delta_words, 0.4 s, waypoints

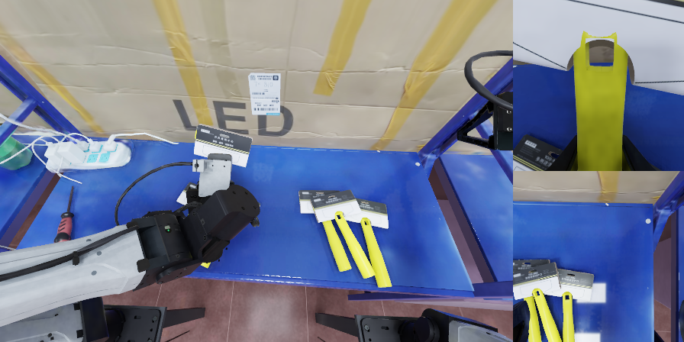R 356 245 212, 1 87 49, 100 0 -2, 98. L -86 423 235, -2 47 88, 100 7 -2, 25. Camera 550, -1 85 52, 100 1 0

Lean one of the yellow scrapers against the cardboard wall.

R right 0 L right 12 up 17 away 31 tipaway 13 ccw 1 tipright 2 close 4
